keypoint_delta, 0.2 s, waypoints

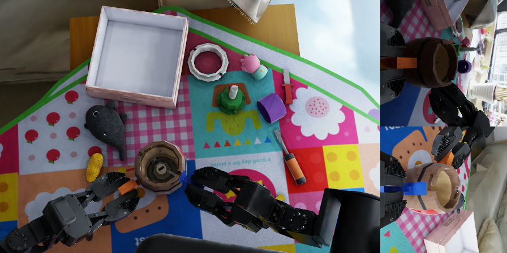R 10 1052 131, -78 50 38, 44 0 90, 9. L -124 1049 121, 73 47 49, 56 -1 -83, 16. Camera 1115, 0 97 23, 100 0 0

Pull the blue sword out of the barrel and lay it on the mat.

R500500500504500509496500492 L500500500491500514509500487
